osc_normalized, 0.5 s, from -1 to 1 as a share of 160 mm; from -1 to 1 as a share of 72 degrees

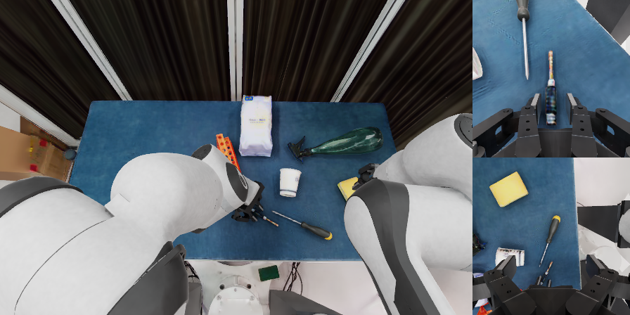R 323 -254 306, -4 -1 -100, -100 2 4, 85. L 348 -41 24, -25 -50 -83, -89 45 0, 31. Camera 183 15 879, 38 3 -92, 8 -100 0

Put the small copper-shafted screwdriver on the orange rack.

[0.000, 0.000, 0.000, 0.000, 0.000, 0.000, -1.00, -0.004, 0.007, 0.017, 0.000, 0.000, 0.002, 0.34]
